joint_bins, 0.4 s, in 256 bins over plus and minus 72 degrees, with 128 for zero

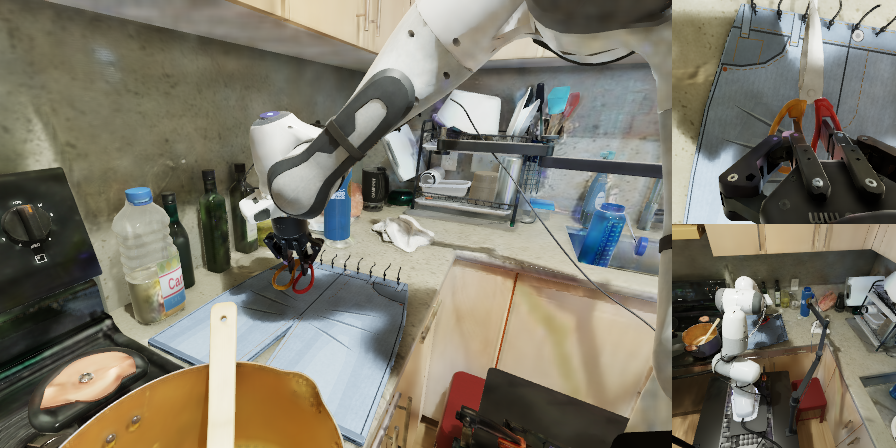R joints -27 18 17 -115 -29 135 -95, 607 -159 80, 6 -26 -96, -97 -23 0, 26. Camera 201 372 432, 47 -81 -34, -86 -51 1

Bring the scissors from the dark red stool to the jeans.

126 151 133 160 140 112 114 0
